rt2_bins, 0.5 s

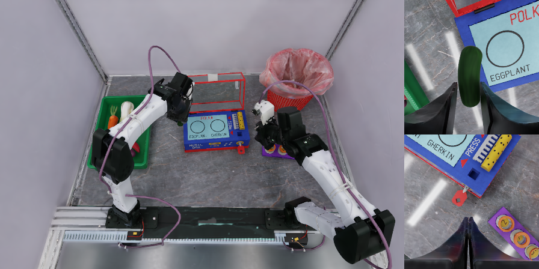R 263 -170 187, 59 49 -64, 63 -78 -1, 0. L 360 120 154, 40 -10 -91, -26 -96 -1, 28. Camera -159 7 949, 49 3 -87, 1 -100 -3

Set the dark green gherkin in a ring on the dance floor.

0 128 128 128 128 128 128 255 128 83 139 128 129 103 228
